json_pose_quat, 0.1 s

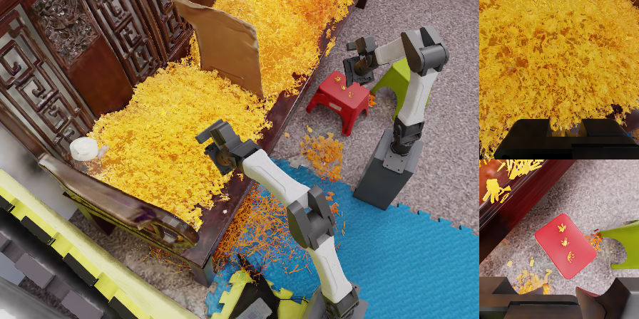R 242 -554 304, 30 -38 -87, -78 -62 0, 55. L 491 90 445, 56 -21 -81, -35 -94 0, 9. Camera 149 631 1592, 23 -45 -86, -89 -46 0
{"right": {"position": [0.242, -0.554, 0.304], "rotation": [0.109, 0.872, -0.420, 0.226], "gripper": 0.055}, "left": {"position": [0.491, 0.090, 0.445], "rotation": [0.056, 0.935, -0.167, 0.307], "gripper": 0.009}}

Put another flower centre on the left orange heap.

{"right": {"rotation": [0.108, 0.873, -0.420, 0.225], "gripper": 0.054}, "left": {"position": [0.529, 0.105, 0.471], "rotation": [0.065, 0.908, -0.159, 0.381], "gripper": 0.005}}
